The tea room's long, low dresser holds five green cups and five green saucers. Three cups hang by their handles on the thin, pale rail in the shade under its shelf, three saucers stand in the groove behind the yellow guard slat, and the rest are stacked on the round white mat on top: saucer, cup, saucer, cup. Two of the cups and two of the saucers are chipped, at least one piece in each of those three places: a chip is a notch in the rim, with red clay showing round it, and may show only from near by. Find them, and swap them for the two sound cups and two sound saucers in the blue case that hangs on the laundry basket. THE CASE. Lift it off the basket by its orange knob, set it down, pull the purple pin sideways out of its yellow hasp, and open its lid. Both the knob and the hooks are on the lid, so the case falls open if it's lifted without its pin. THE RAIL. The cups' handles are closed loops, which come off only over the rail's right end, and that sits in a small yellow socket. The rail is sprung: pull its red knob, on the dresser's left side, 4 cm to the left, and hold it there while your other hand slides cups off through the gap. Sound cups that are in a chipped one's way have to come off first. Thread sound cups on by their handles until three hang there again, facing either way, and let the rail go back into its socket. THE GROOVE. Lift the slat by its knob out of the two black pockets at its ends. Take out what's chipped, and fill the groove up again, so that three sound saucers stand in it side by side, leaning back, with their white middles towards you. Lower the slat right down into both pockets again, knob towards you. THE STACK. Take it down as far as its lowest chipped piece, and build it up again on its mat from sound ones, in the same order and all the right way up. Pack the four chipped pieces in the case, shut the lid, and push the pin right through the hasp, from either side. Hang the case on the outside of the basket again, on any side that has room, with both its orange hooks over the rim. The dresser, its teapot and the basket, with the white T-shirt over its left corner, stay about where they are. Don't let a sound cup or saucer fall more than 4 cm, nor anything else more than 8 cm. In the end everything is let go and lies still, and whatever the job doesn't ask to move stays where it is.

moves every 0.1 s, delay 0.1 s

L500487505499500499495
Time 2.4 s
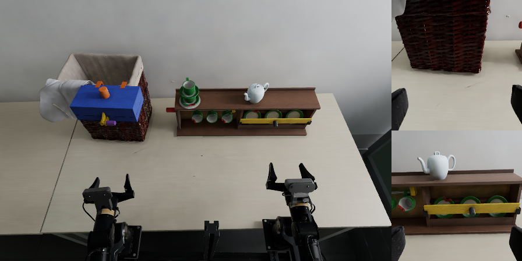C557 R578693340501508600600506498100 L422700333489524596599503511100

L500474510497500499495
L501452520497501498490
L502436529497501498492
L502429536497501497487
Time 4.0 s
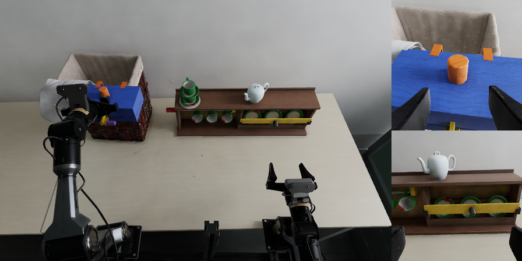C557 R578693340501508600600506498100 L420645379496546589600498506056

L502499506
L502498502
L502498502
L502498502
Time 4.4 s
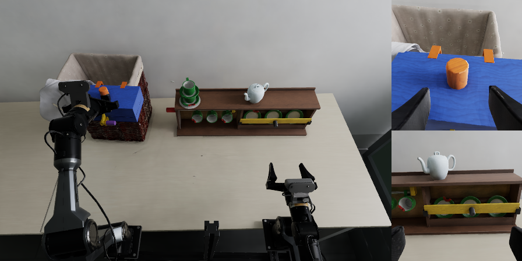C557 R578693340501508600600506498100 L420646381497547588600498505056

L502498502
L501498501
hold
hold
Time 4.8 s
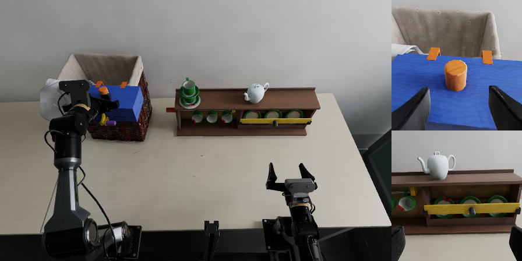C557 R578693340501508600600506498100 L420645382497547588600499504056

hold
hold
L499505508501499500500
L498511516502499501500
L497513522
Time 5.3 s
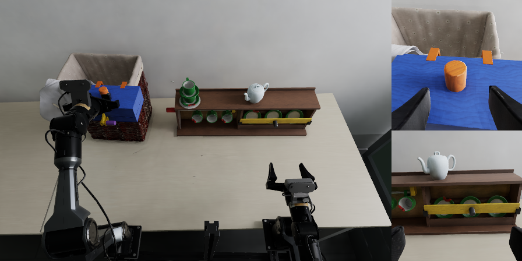C557 R578693340501508600600506498100 L420646383497547588600500504056

L496514523
L497511520
L498509518
L499507516
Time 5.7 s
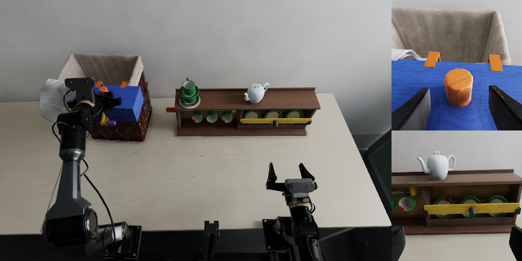C557 R578693340501508600600506498100 L419650390496547588600501504056

L499506515
L500502509
L500498505
L500496502503499500460
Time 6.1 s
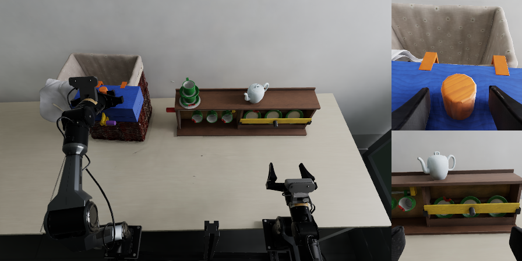C557 R578693340501508600600506498100 L419653394496548588600501504056

L499496502503499500460
L499496501502499500460
L500497501502499499472
L500497501502499499472
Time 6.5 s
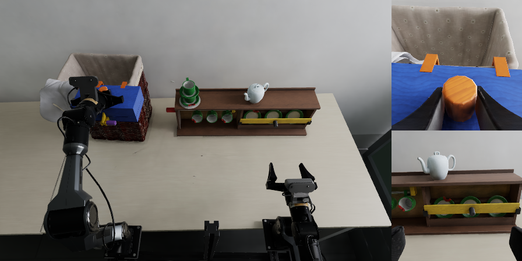C557 R578693340501508600600506498100 L419653394495547588600502504028

L499497501502500499472
L499497501
L499497500
L500497500
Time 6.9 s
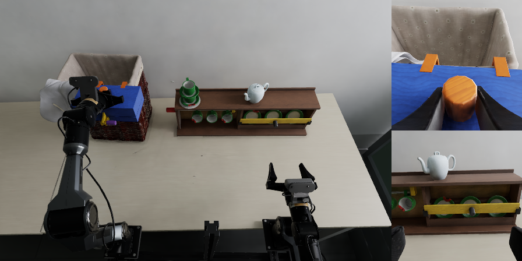C557 R578693340501508600600506498100 L419653394495547588600501504028

L500498500
L500498500
L500498500
hold
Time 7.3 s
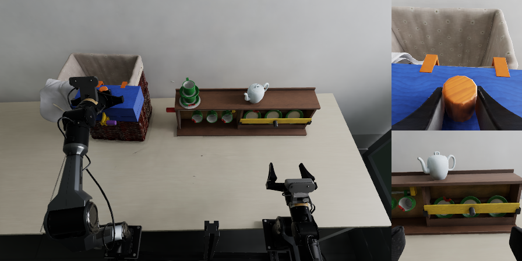C557 R578693340501508600600506498100 L419653394496546589600501504028

hold
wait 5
L500493500499499500490
L499489499
L498483499498499500490
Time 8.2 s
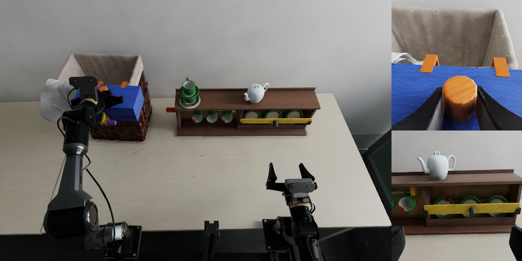C557 R578693340501508600600506498100 L419653394496547588600501504028

L498477499498499501490
L499472498498500502490
L498469498
L498471497500500503490
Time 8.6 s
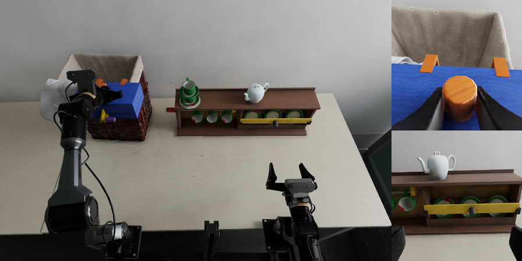C557 R578693340501508600600506498100 L419649395497551586600499504028

L498474497500499503490
L498482498500499503490
L497488498
L498491498
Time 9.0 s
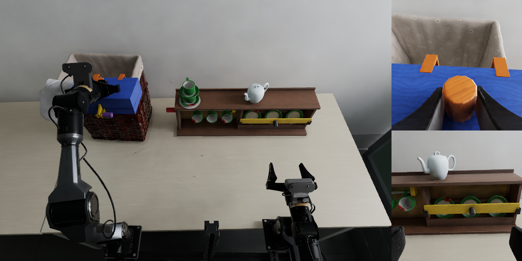C557 R578693340501508600600506498100 L419643395496552586600500505028

L498492498
L499491498
L499491498
L499494498
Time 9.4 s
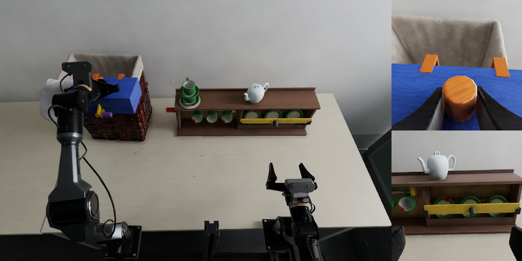C557 R578693340501508600600506498100 L419642395496552586600501505028

L500496498
L500498499
L500498499
L500498499
L500498499
hold
L498498487
L496497475
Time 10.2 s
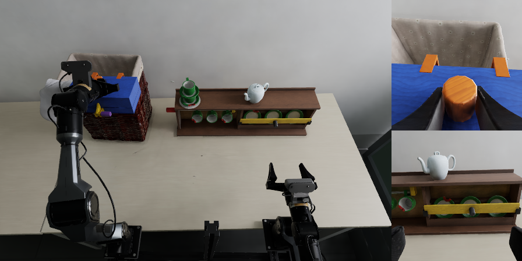C557 R578693340501508600600506498100 L419641394495551586600502505028

L495498465
L494499461
L497502462
L499505464500501499490
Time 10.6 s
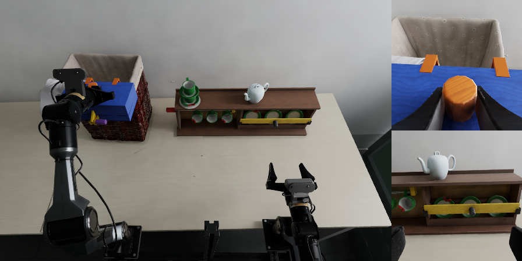C557 R578693340501508600600506498100 L417638383494549587600503505028

L512517472503505499490
L524527480506509499490
L536540486507513498490
L545547490507515498490
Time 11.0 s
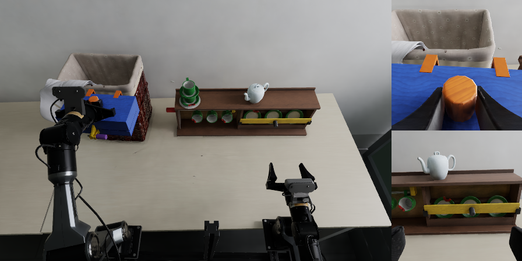C557 R578693340501508600600506498100 L422643372499546589600503500028

L549551491505516498490
L548552492503516498490
L547551493502516499490
L546551493502515499490
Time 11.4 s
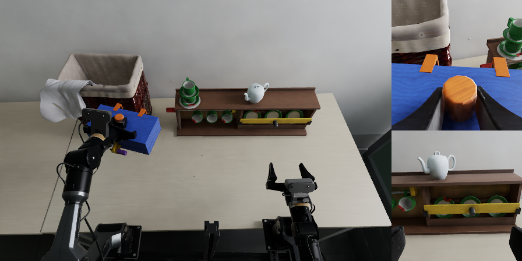C557 R578693340501508600600506498100 L438661367517543589598502480028

L546551492501514499490
L546551491501514498490
L547551489501512498490
L546552488501511499490
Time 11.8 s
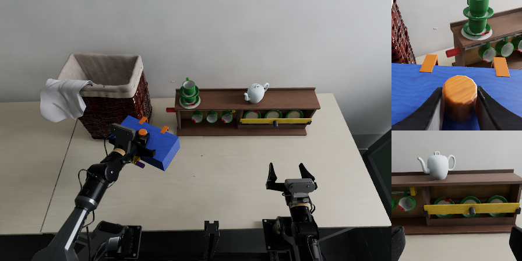C557 R578693340501508600600506498100 L455678363534542584593502462028

L546553487500508499490
L546553485499507499490
L545551482499504499490
L543550479499502500490
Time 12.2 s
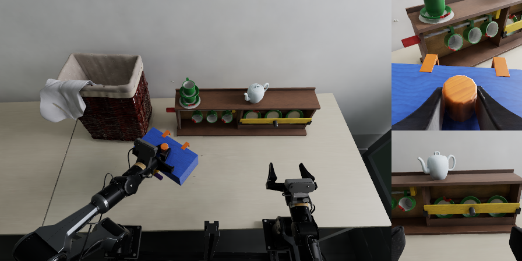C557 R578693340501508600600506498100 L472694357545541579587501450028

L541549476
L539549474
L535549473500496501490
L531548473500495501490
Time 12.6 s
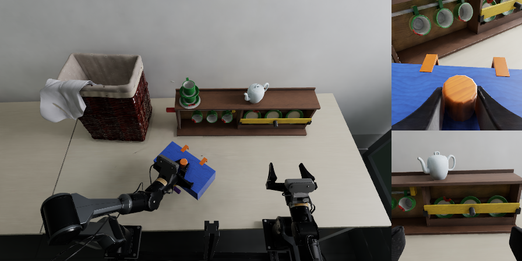C557 R578693340501508600600506498100 L489709349548541577585501447028

L520544479500494501490
L513538486501494500490
L504530495502496500490
L498525500502497500490
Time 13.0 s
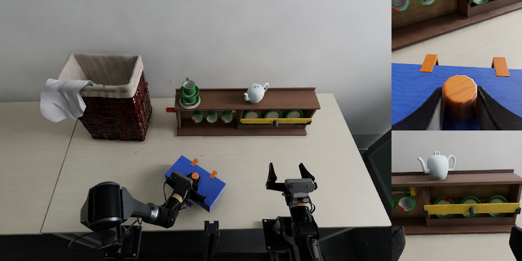C557 R578693340501508600600506498100 L497723341544542579587501451028

L495520502
L495517501
L495512500
L495508499501501503490
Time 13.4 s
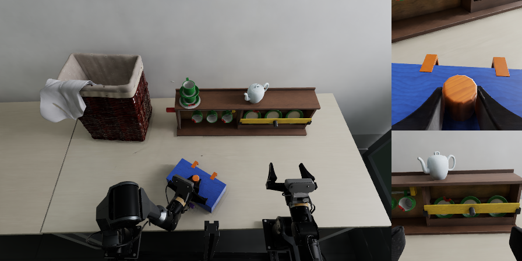C557 R578693340501508600600506498100 L498728342543541580588499453028

L494506499501501503490
L493506499501500503490
L493506500501500503490
L493506500501500503490
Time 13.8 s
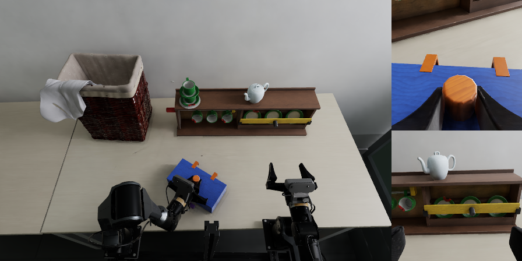C557 R578693340501508600600506498100 L498729342543541580588499453028

L493505500501500503490
L494504500
L496503500
L498503499
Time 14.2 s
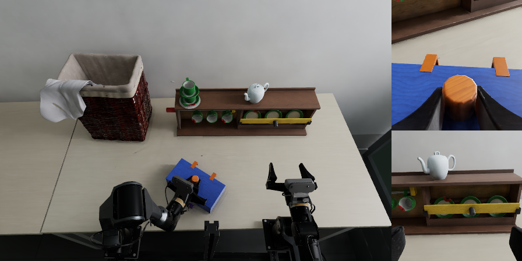C557 R578693340501508600600506498100 L497729342543540581588501453028

L498503499
L498502499
L499502500
L499502500
